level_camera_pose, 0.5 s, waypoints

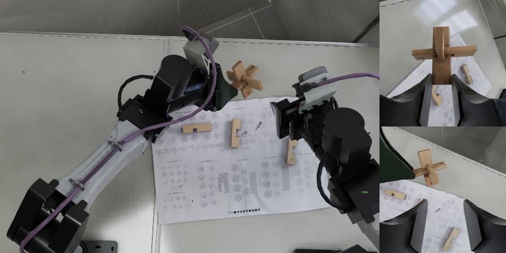R 192 799 189, -36 46 81, 91 0 41, 53. L 84 879 233, 77 45 45, 63 -59 -50, 27. Camera 1028, 0 99 17, 100 0 0
R548700297464546581591500541053 L521720308577545545563441450027

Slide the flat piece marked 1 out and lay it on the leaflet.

R529698295450543575583500555054 L514707307586526545546423456000
